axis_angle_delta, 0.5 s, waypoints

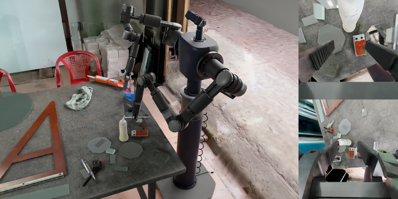R 481 -70 308, 39 34 -86, -28 -84 -46, 47. L 476 108 139, 14 -8 -99, -49 -87 0, 72. Camera 866 1474 1302, -28 -78 -56, -94 34 0

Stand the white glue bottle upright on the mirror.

right position: 0.0 0.2 -0.1; rotation: 0.90 0.40 0.15 0.1; gripper: 4.9
left position: 6.2 -3.7 -1.2; rotation: -0.51 -0.86 0.01 12.8; gripper: 7.5
